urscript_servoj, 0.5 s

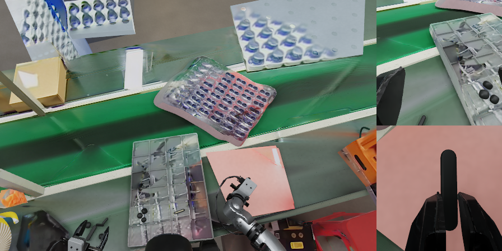R joints -15 -58 31 -22 95 -6 -73, 285 -275 86, 59 -44 -67, -67 -74 -10, 13. L joints 17 18 76 -40 -21 47 -79, 161 288 199, 91 -32 -27, -32 -95 4, 80. Camera 63 -43 1138, 45 -2 -90, -7 -100 -1
servoj([-0.2638, -1.0075, 0.5333, -0.3778, 1.6623, -0.1035, -1.2709]) # right
rq_move(213) # right
servoj([0.2902, 0.3193, 1.3259, -0.7003, -0.3684, 0.8202, -1.3766]) # left
rq_move(0) # left

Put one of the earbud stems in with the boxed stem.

servoj([-0.5716, -0.9388, 0.7900, -0.3681, 1.4871, 0.2273, -0.8298]) # right
rq_move(255) # right
